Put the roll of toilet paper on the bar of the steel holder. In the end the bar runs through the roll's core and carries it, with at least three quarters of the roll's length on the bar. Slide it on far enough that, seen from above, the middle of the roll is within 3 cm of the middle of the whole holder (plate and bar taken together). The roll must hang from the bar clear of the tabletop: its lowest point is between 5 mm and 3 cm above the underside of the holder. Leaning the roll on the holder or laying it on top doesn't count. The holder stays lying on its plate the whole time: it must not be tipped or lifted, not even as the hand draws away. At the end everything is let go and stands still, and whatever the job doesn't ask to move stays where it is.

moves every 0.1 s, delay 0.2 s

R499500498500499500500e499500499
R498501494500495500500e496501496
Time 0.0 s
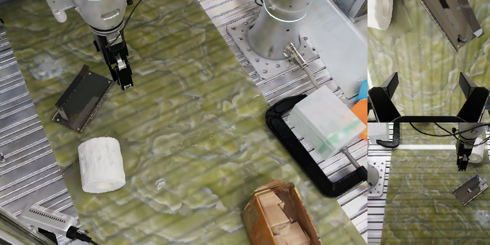C564 R460704378499600502545502411093e552555435

R495503487500489500500e491502492
R493505480500485500500e486504488
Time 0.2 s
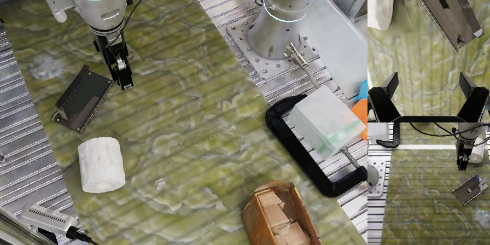C564 R460704377499600502547502412093e551555435

R491507473500481499500e482506484
R490509467500477499500e479507480
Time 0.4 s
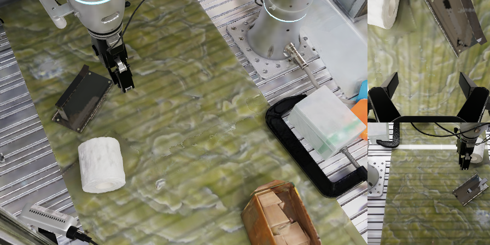C564 R459705375499600502555502416093e550555433

R490511462500475499500e477509477
R490513460500473499500e477511475
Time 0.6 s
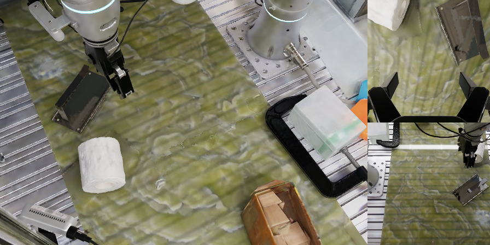C564 R457706370499600502567502426093e546556430

R491514458500471499500e477512474
R492515457500471500500e477514473
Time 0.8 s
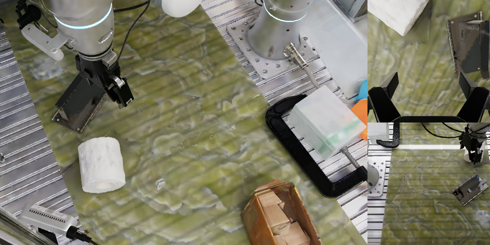C564 R455708363499600501580502440093e542558426

R493517458500472500500e478515473
R495518458499472499500e479516473
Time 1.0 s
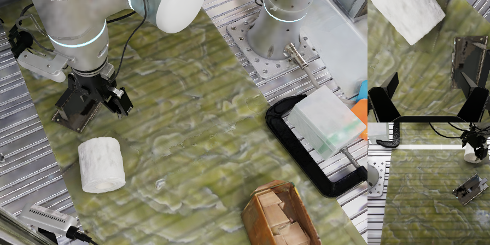C564 R453710355499600501591501459093e538560421

R496518460499474499500e481516473
R497517464500478499500e484515475
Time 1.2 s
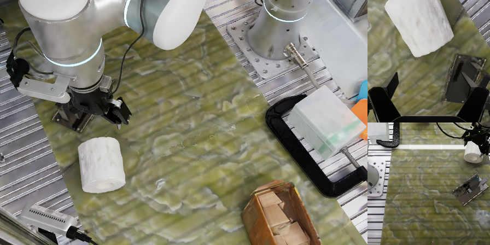C564 R451713348499600501598501480093e534563417

R498515468500480499500e486514478
R498513474500483500500e489512482
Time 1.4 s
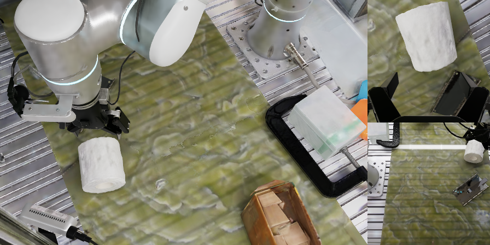C564 R450716341500600500600500498093e530566412

R499510481500488500500e492509487
R500507488500493500500e495506491
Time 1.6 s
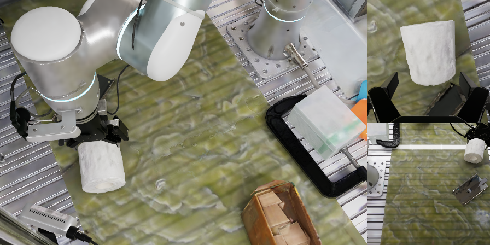C564 R450719335500600500599500512093e528568408

R500504493e498503495
R501502497
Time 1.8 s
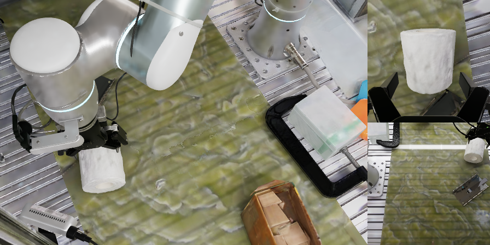C564 R449720332500600500598500519093e527570406

hold
hold
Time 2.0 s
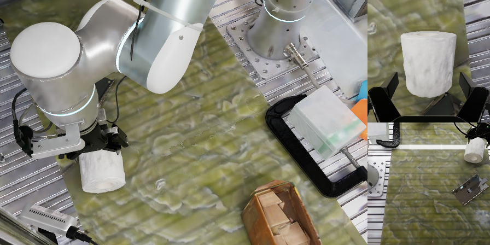C564 R450721331500600500598500520093e526570405

hold
R500505499
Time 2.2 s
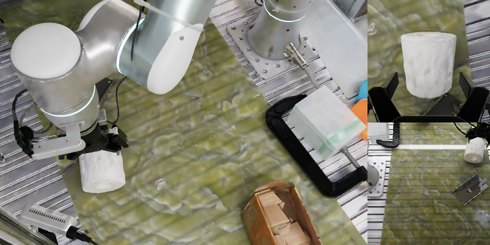C564 R450721331500600500598500521093e526570405

R500509499
R501511500
R502511501
